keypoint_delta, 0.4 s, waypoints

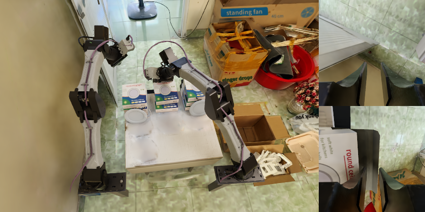R 5 817 662, -46 81 35, -13 -45 88, 21. L -235 714 700, 34 77 55, 47 36 -80, 23. Camera 896, -2 86 51, 100 2 0

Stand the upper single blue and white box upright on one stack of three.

R500498500500501499499496506 L500500500502502497498498504
